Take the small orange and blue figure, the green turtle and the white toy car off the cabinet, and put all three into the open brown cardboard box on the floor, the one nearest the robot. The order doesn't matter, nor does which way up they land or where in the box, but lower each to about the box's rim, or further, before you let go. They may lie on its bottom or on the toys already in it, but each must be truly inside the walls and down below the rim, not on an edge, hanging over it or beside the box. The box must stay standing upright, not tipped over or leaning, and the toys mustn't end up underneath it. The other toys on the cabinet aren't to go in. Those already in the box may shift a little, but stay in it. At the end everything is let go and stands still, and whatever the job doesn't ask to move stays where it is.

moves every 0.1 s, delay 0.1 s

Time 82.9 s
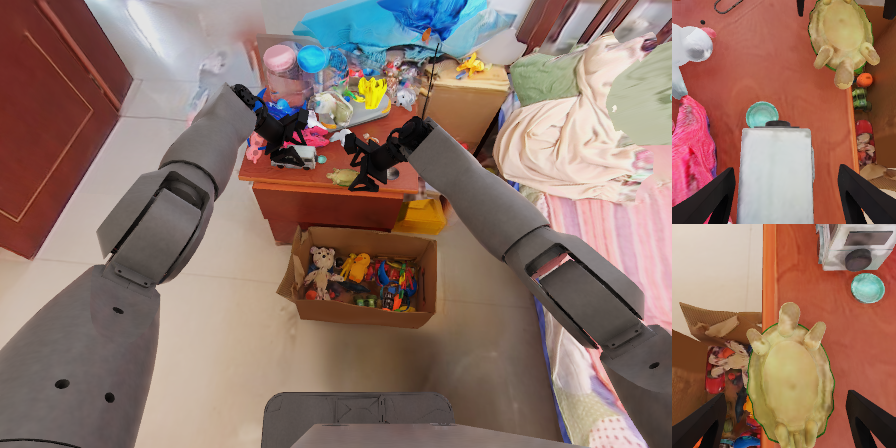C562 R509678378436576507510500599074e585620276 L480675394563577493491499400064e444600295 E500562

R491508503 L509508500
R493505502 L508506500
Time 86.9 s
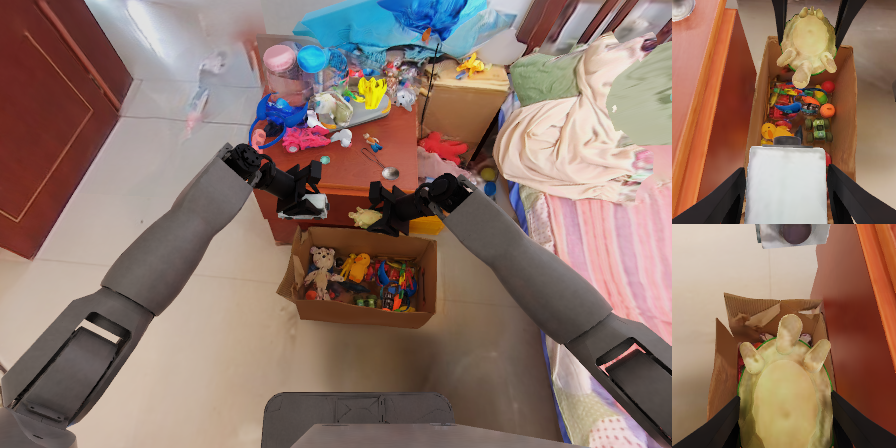C562 R521681347432572514517498598051e608632244 L491672352570571499499501400051e412625252 E500562

R508524489499504499490 L502529486498496503490
R508526495499506498490 L504534492500494503490
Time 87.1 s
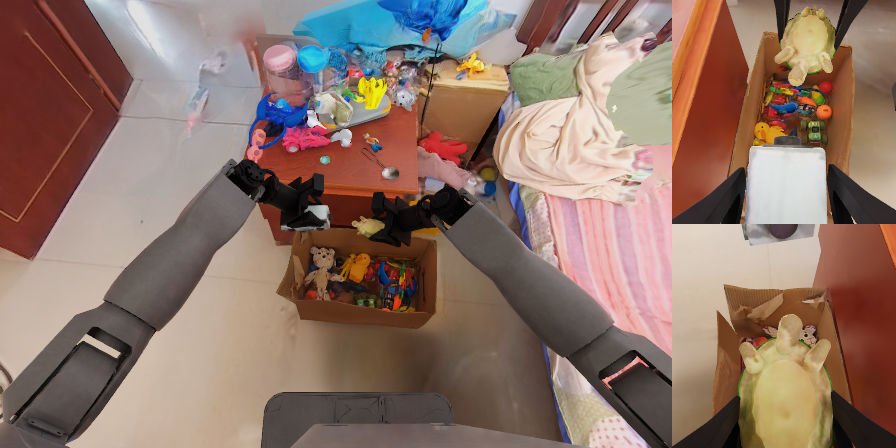C562 R522687343433573514520500598051e609634240 L491678348570572500501498400051e412627248 E500562

R510531496499508498490 L506535496501492503490
R506523495499505498490 L507526493499495502490
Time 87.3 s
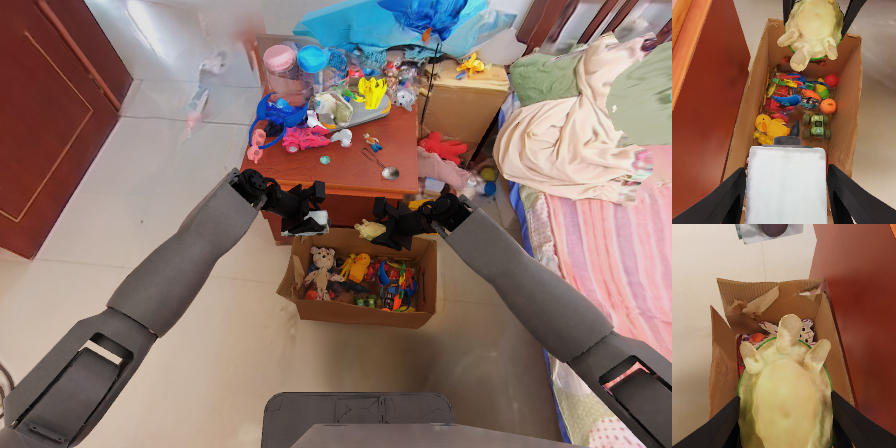C562 R525691343435573518525499597051e609634238 L491683348567574505507500400051e412628247 E500562

R503525492499504499490 L508529492498495502490
R504527495499506499490 L507534496499494502490
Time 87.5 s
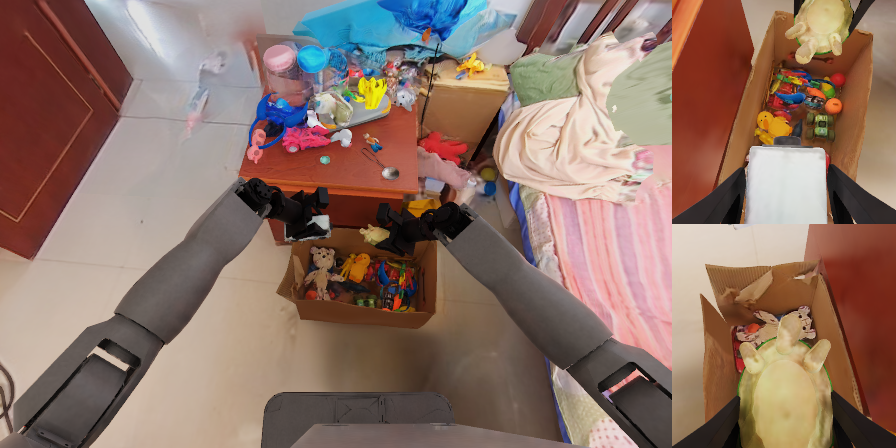C562 R528697342437575520529499596051e609635236 L492689347567574507511499401051e414630245 E500562

R506532495499507498490 L508539497500493503490
R504523495499505499490 L507527495500496502490
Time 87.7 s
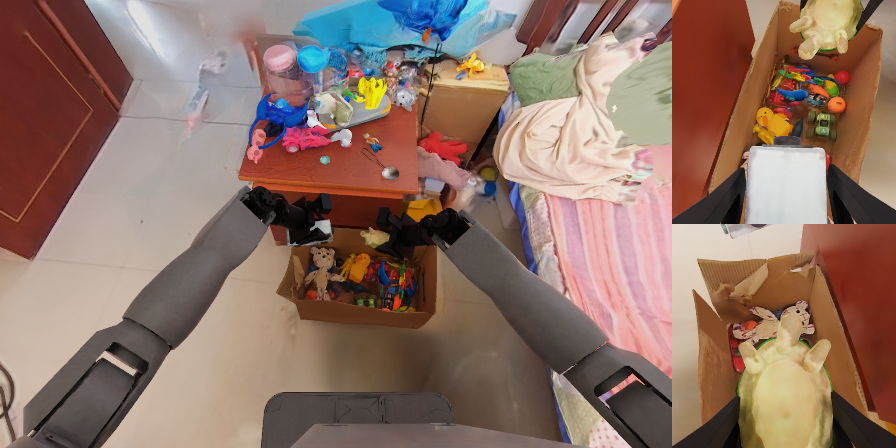C562 R529702342438575523533498594051e607636234 L493695347565575510516500401051e417632243 E500562

R504524494499505499490 L508528494499496502490
R505527496499506498490 L507534496499494503490
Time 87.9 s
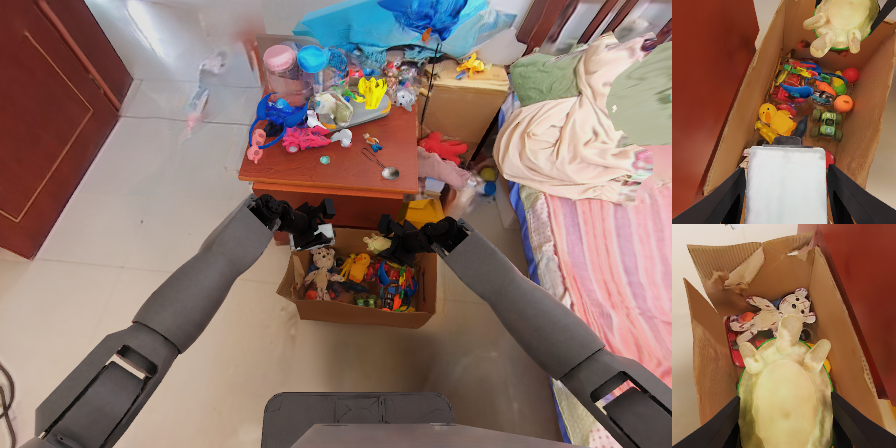C562 R531707340440577524536499593051e606637232 L495700347564576512519500402051e419633243 E500562

R506531496499507498490 L507540497499492503490
R503522496499505499490 L507527495499495501490
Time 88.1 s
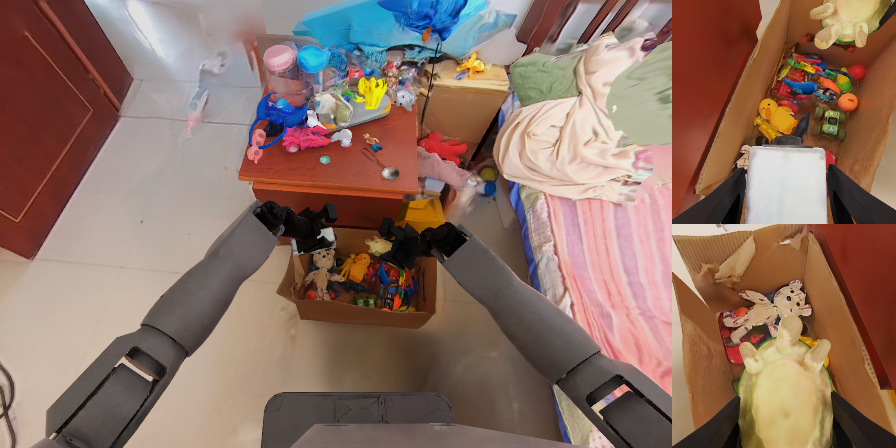C562 R532711341442577526539499592051e605638231 L495704347562577515523500403051e421635242 E500562

R503523494498505499490 L508528493499496501490
R505528495499506499490 L507533496499494503490
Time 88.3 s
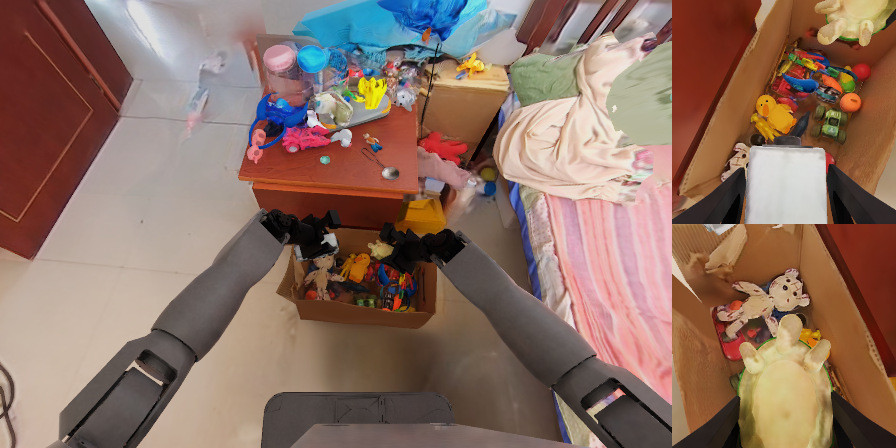C562 R534717340445579528544499590051e603639229 L497712346560578517528499404051e425637241 E500562

R507532496499508498490 L508540497499493503490
R503523495499505499490 L508527496499496502490
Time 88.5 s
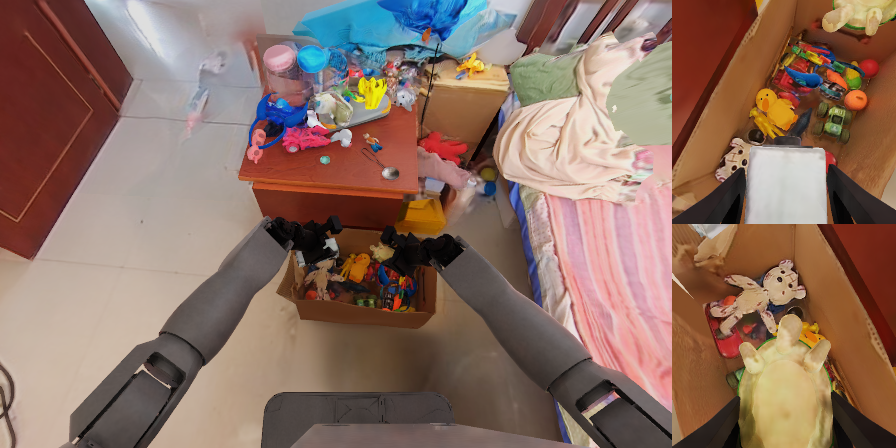C562 R536722340447579531548498587051e602640228 L497719346557579519533500405051e428638240 E500562

R502524493498504499490 L510525496499496501490
R505527496499506499490 L508531498500494502490
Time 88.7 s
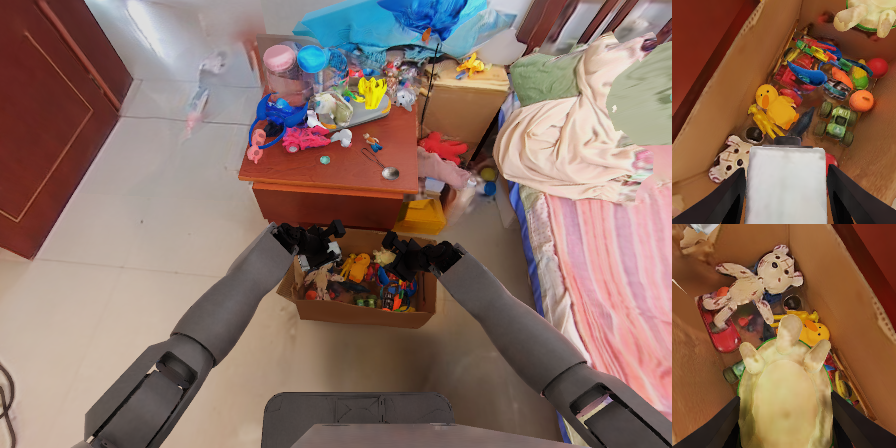C562 R538726339449580531551499586051e600641228 L498723345556580521535499406051e431639240 E500562

R507531497499508499490 L509540496499493503490
R502521496499505500490 L509526496499496502490
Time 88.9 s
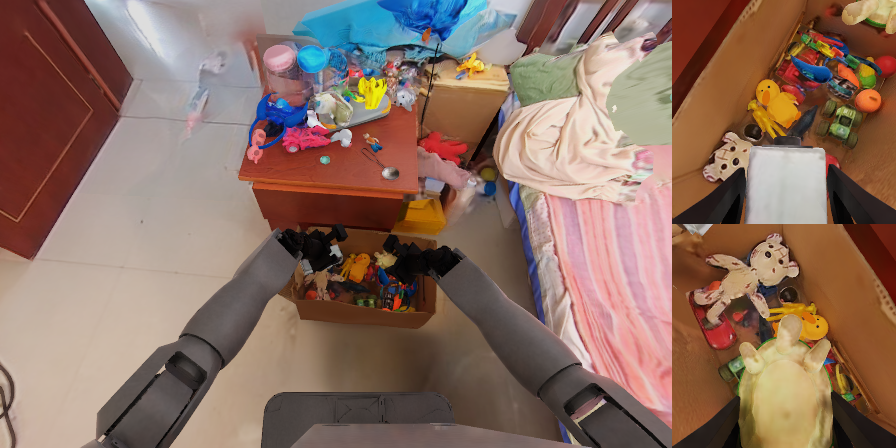C562 R540731338451581533554498584051e598641227 L499728345554581523539500408051e435640240 E500562

R501524493498505499490 L510525497499496501490
R504527495498506499490 L508531498500494502490
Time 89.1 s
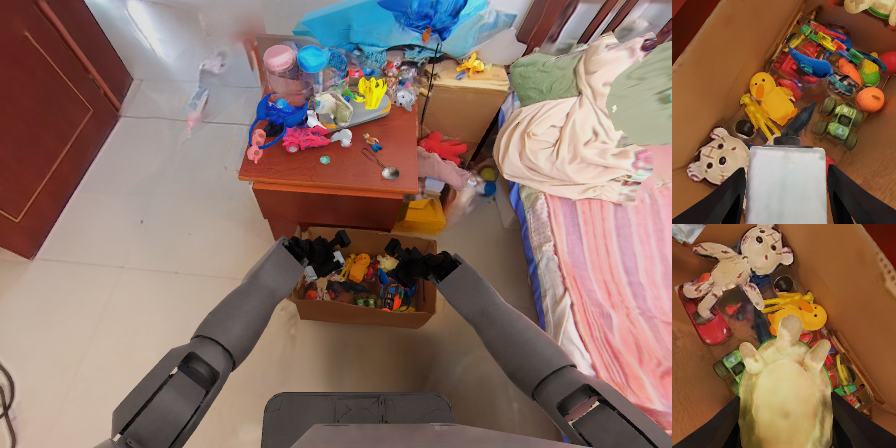C562 R542737337454582535558498581051e596642227 L501736343552582524543499410051e440641240 E500562

R504530496498507499490 L507535499499493503490
R501522496499505499490 L509524497499496501490
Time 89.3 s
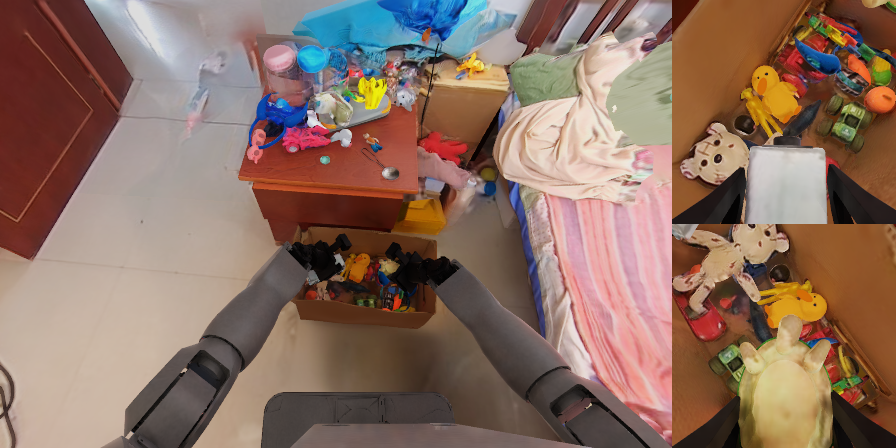C562 R543742336456583535561498579051e594643227 L501741343550583526547500412051e443641240 E500562

R499516499499504500490 L510517501500497501490
R499514501499504500490 L506515505501496501490
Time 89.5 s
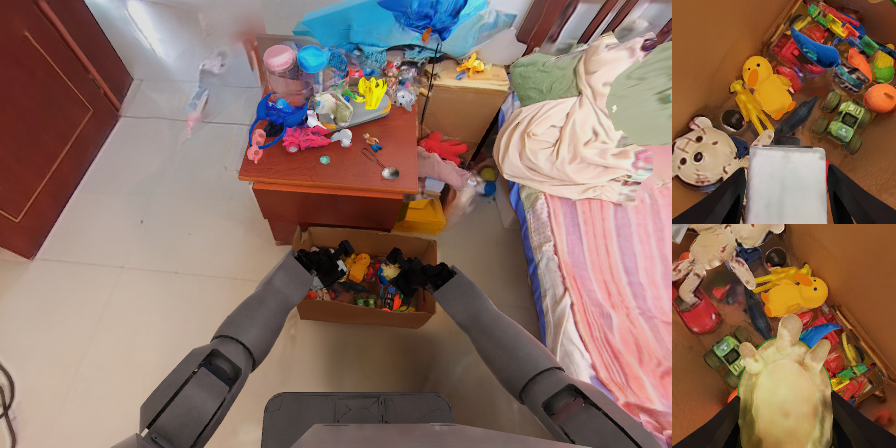C562 R545748335459584536565499576051e591643227 L503748341548584526550498413051e449642241 E500562

R501514501500504500490 L504515505500496501490
R499511500500503500490 L504514501500498501490
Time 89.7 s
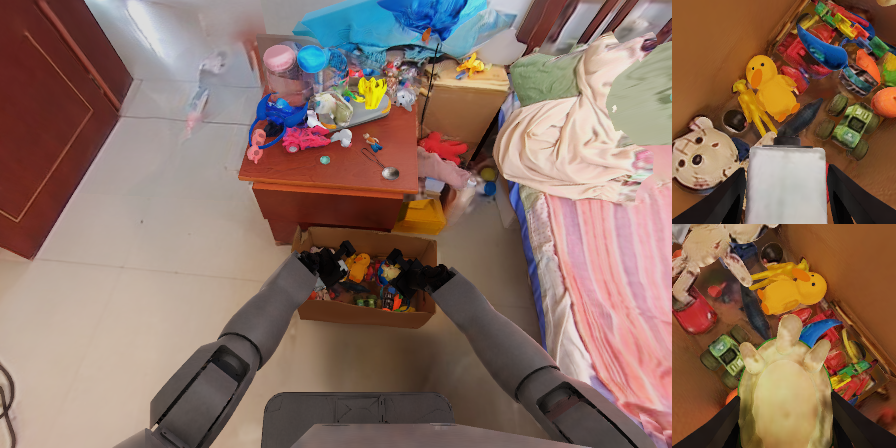C562 R546750335460584536566499575051e590643228 L504750342546584528552499415051e451642243 E500562

R499509500 L504511501500498501490
R498507501500502500490 L504508502
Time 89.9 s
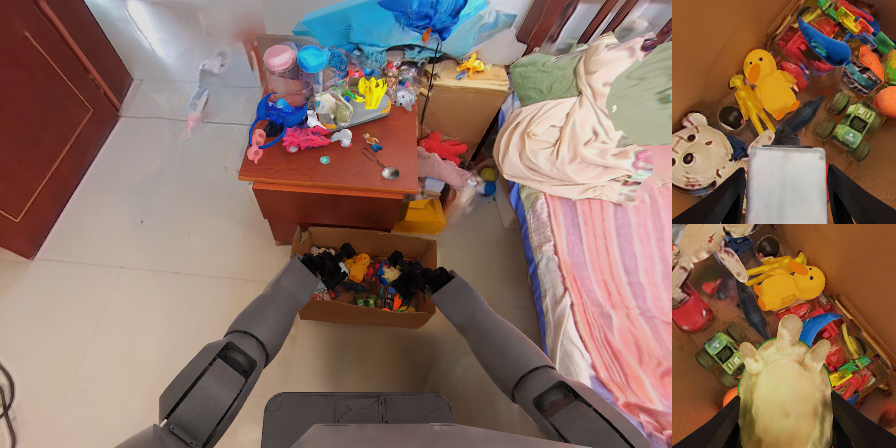C562 R547754334462585537568499573051e588644228 L504755341545585528554499416051e454641244 E500562

R498504503 L503506503500499501490
R497504503500502501490 L502505503
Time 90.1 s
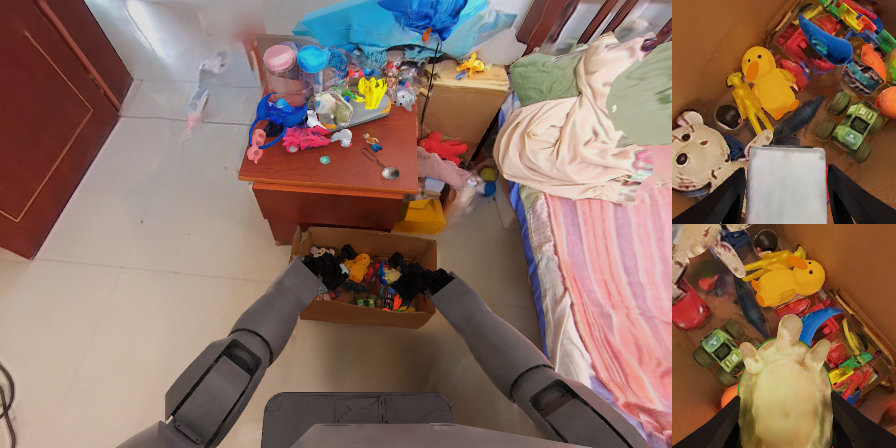C562 R548755334462585537569499573051e587644228 L505756341545585528555499416051e456641245 E500562

R497505502 L502505503501499501490
R497505502500502500490 L502506503501498500490
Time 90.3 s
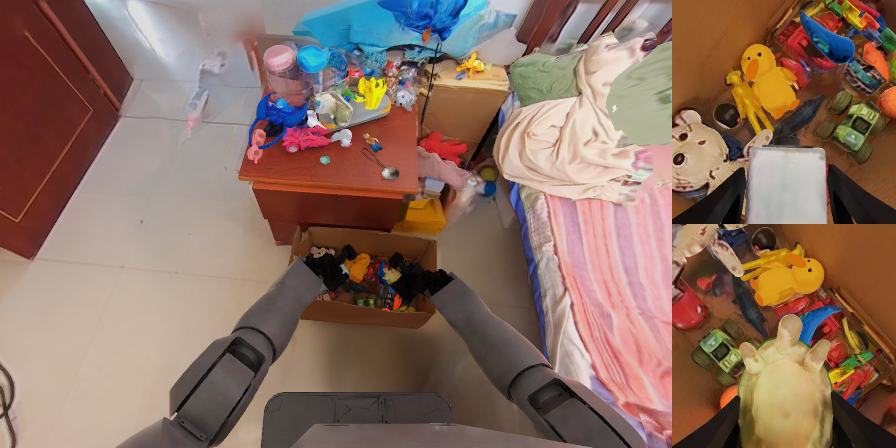C562 R548756334463585537569499572051e586644229 L505757341544585528556499417051e458640246 E500562

R497502502 L502504502
R495500502500501500526 L502501502500500500522
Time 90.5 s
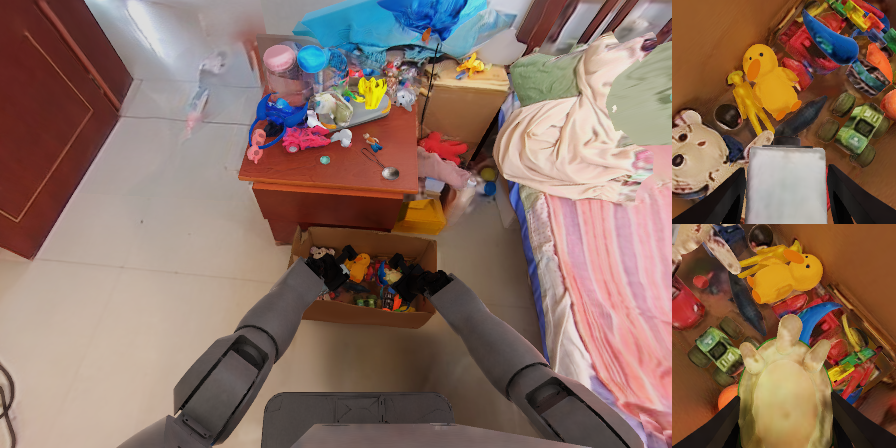C562 R548757334463585538570499571051e586644229 L505759341543585529557499418051e459640247 E500562

R496499502500500501526 L501499503501500500522
R496499502500500501523 L500498503501500501520
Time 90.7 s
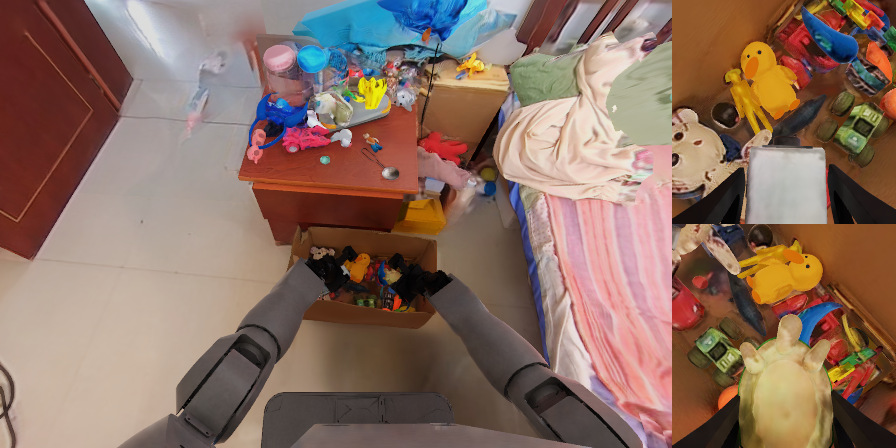C562 R548758334464585538570499571061e585644230 L505759341543585529557499418060e460640247 E500562

R496499503500500501505
R496499502
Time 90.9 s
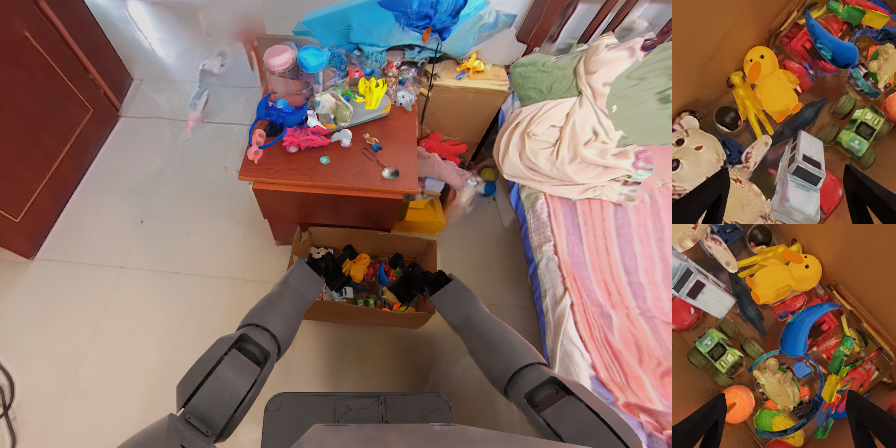C562 R548758334464585538571499571074e585644230 L506758342543585530557500418071e460640247 E500562

R496499501 L498502499
R497499500 L498502499
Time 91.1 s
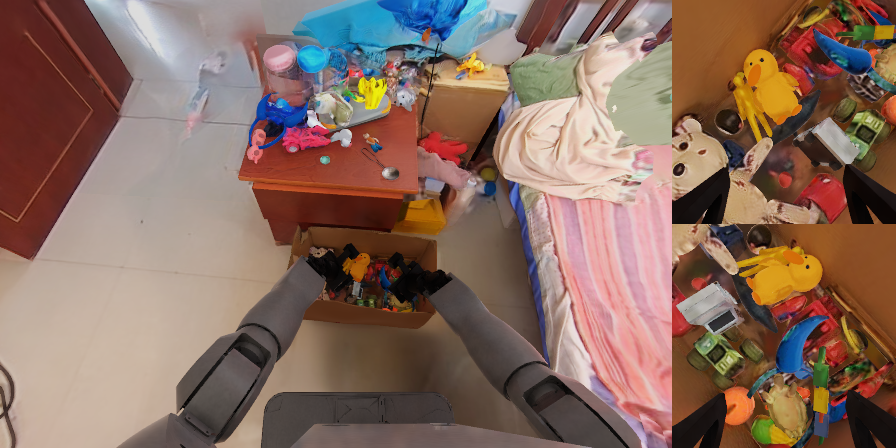C562 R548757334463585538571499571074e585644230 L506758342543585530557500418071e460640247 E500562

hold
hold
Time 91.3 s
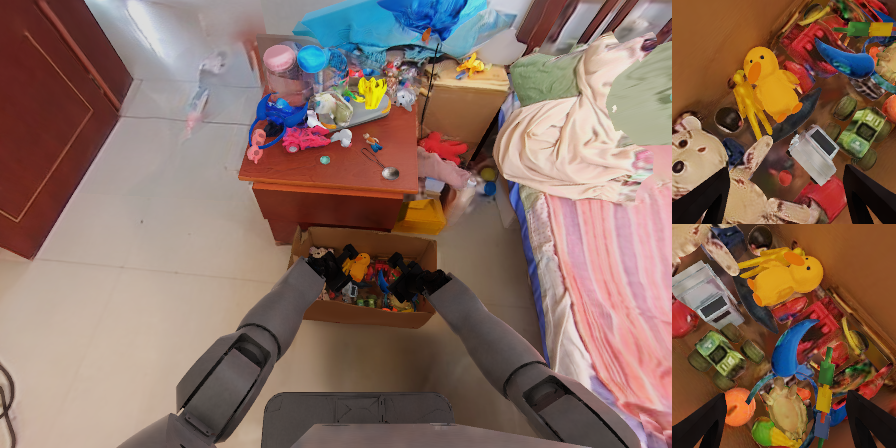C562 R548757334463585538571499571074e585644230 L506758342543585530557500418071e460640247 E500562

hold
hold
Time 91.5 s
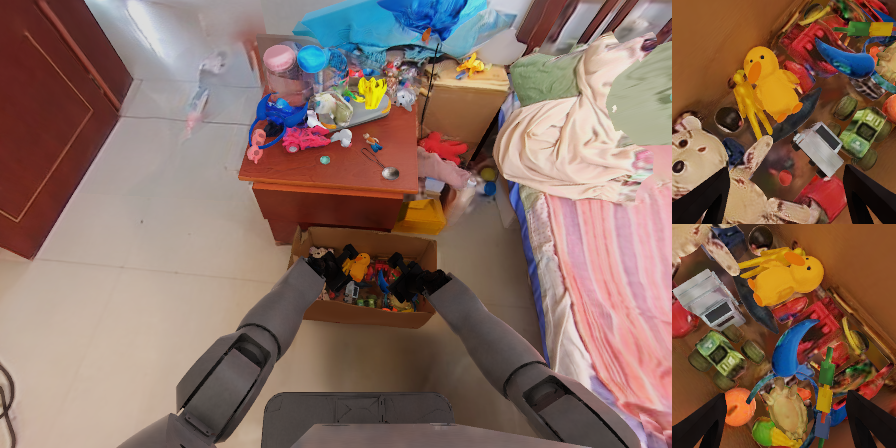C562 R548757334463585538571499571074e585644230 L506758342543585530557500418071e460640247 E500562

hold
R497478504500500500483 L498486500
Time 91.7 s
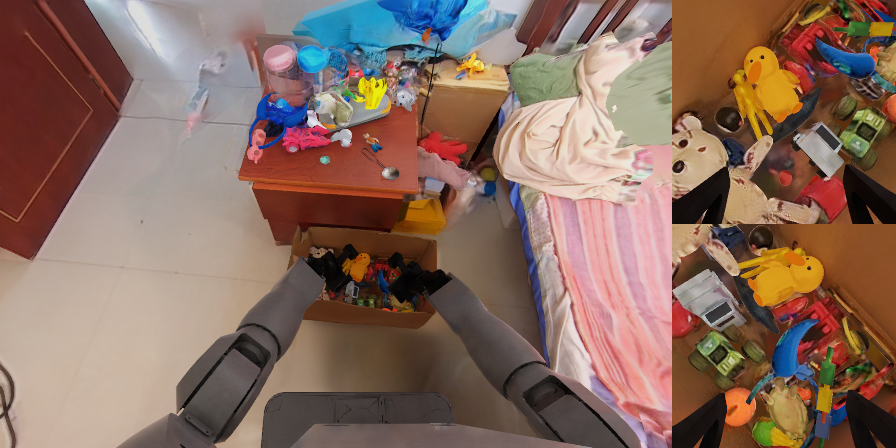C562 R548757334463585538571499571074e585644230 L506758342543585530557500418071e460640247 E500562

R494456508500500499483 L496472500
R491442513502500501490 L492464502
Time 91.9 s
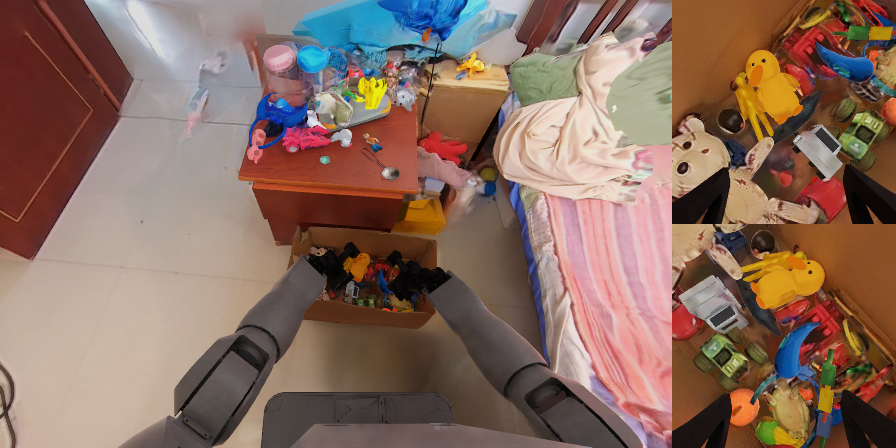C562 R545752335463585537571500571062e586644228 L508754344543585531557501418071e458641245 E500562

R499445511502502501500 L481471497
R501446509502503501500 L477473495
